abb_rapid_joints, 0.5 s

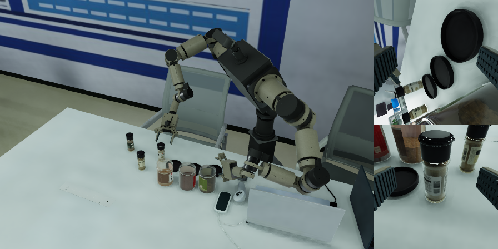R joints 13 92 134 75 134 40 142, 499 15 85, 52 78 -34, 83 -56 0, 75. L joints 15 34 118 102 63 79 146, 300 291 82, 2 -85 -53, -1 53 -85, 75. Camera 927 1531 1276, -29 -77 -56, -94 35 0
T_ROB_R: MoveAbsJ [13.2,91.8,134.3,74.5,134.2,39.6,141.7], vmax, fine, tool0;
T_ROB_R: g_MoveTo 74.9;
T_ROB_L: MoveAbsJ [14.6,33.7,118.0,101.8,62.9,79.3,146.4], vmax, fine, tool0;
T_ROB_L: g_MoveTo 75.5;

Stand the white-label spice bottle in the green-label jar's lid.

T_ROB_R: MoveAbsJ [11.3,94.4,135.5,69.0,133.5,37.0,142.6], vmax, fine, tool0;
T_ROB_R: g_MoveTo 62.1;
T_ROB_L: g_MoveTo 75.2;
